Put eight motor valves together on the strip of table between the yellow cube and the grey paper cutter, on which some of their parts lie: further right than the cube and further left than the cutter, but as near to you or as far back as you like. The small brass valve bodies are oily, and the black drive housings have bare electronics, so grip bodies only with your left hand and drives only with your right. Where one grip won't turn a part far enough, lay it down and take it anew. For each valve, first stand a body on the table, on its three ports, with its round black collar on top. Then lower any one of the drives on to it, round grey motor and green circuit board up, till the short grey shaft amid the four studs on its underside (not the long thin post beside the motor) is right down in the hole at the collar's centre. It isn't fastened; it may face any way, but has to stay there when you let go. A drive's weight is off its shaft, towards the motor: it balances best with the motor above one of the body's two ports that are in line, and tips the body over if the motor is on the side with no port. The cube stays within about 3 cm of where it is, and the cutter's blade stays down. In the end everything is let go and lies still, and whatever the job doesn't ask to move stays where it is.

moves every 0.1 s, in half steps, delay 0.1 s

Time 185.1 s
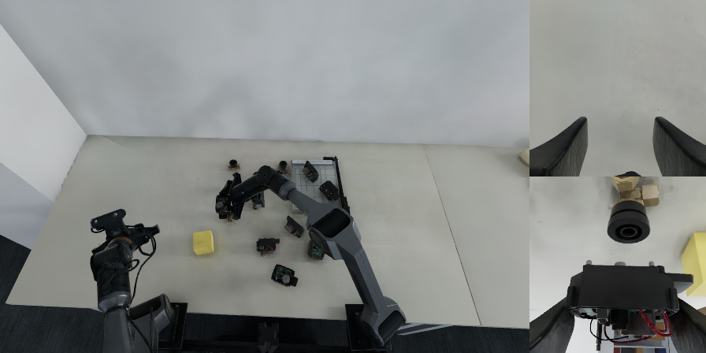C557 R464719369428570498504501400064 L407691335474576559592502538045

R503526495
R503526495
R503528492
R503526492
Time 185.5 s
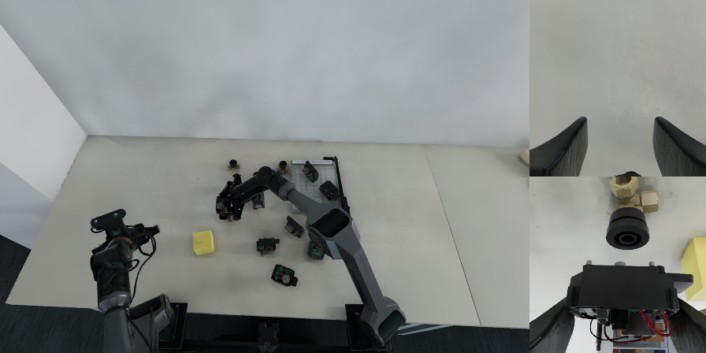C557 R465720369429570498504501400064 L407691335474576559592502538045

R504524493
R504522493
R504522493
R503522495
R503522495
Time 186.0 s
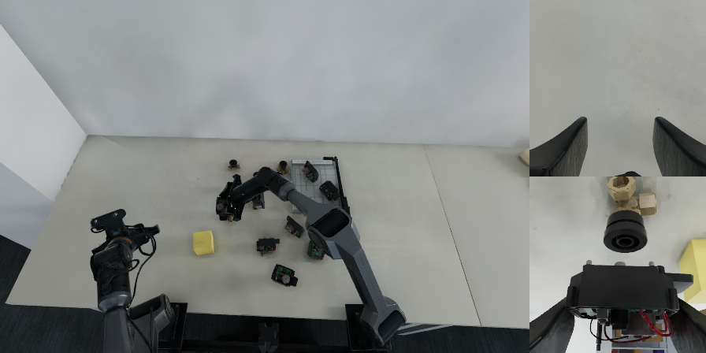C557 R465721368429570497505501400064 L407691335474576559592502538045

R503518495
R502512497
R501504498
hold
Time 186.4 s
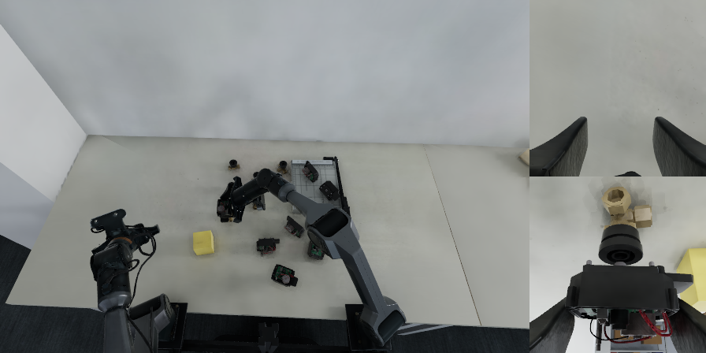C557 R465723368429571496505500400064 L407691335474576559592502538045

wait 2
R500502500
R500506500
R500506500
R500504500
hold
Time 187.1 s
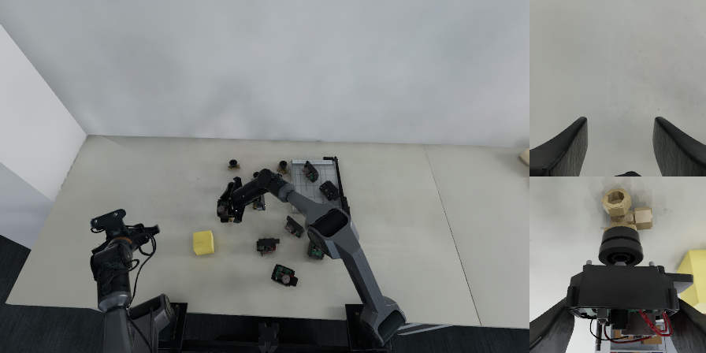C557 R465724368429571496505500400064 L407691335474576559592502538045

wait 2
R501504498
R501508498
R501510498498500499490
R500512500
R500512500497500498490
